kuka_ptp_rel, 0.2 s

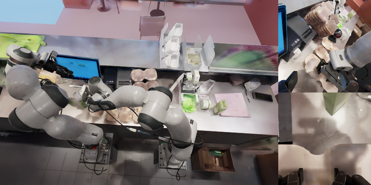R joints 70 27 -5 -106 13 139 -32, 272 311 154, -4 16 -99, 100 -4 -5, 53. L joints -11 -8 54 -116 -31 76 88, 373 449 411, 0 -78 -62, -72 -44 54, 82. Camera -180 -33 1250, 47 2 -88, 6 -100 2

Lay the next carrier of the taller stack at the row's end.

R: PTP_REL {A1 1.23, A2 1.55, A3 -0.99, A4 1.82, A5 -0.16, A6 -1.04, A7 0.20}
R: GRIP(52.9)
L: PTP_REL {A1 -0.05, A2 -0.28, A3 -0.04, A4 -0.13, A5 0.25, A6 0.34, A7 0.09}
L: GRIP(82.0)
